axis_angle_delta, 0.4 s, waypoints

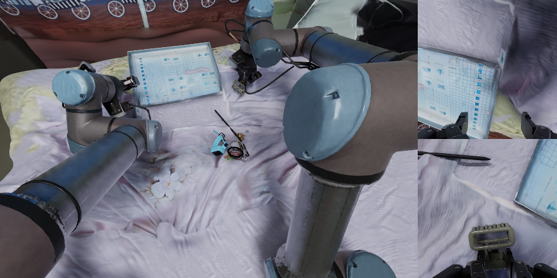R 699 -228 84, -1 0 -100, 90 45 -1, 29. L 686 227 175, 60 -11 -79, -10 97 -21, 71. Camera 162 36 785, 40 -9 -91, -21 -98 0

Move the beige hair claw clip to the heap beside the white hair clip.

right position: 0.0 0.0 4.4; rotation: -0.21 -0.98 0.07 0.2; gripper: 0.0
left position: 0.0 0.0 0.0; rotation: -0.39 -0.84 -0.37 0.1; gripper: 7.0
